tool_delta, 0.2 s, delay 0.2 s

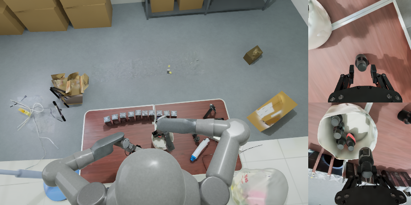R -3 1150 314, -16 98 8, -87 -10 -49, 20. L -126 1249 194, 35 93 -12, -34 0 -94, 33. Camera 1369, -2 90 43, 100 2 0

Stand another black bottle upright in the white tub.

R509495538500501516494 L499500500500500500501
